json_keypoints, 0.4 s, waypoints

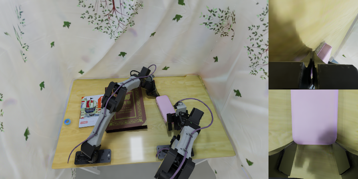R 167 -253 25, 66 24 -71, 21 -97 -14, 80. L 377 -196 11, -7 -75 -66, -2 -66 75, 0. Camera -169 -17 908, 56 -1 -83, -6 -100 -3
{"right": {"points": [88.1, -282.8, 109.9, 156.9, -204.9, 31.6, 177.5, -302.0, 17.5]}, "left": {"points": [385.1, -106.5, 89.9, 376.7, -202.9, 18.1, 377.1, -189.6, 3.1]}}

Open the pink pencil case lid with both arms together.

{"right": {"points": [93.5, -292.8, 122.2, 163.6, -205.8, 55.8, 184.7, -299.9, 29.9]}, "left": {"points": [384.3, -107.9, 88.9, 374.9, -204.8, 18.1, 375.5, -191.8, 3.0]}}
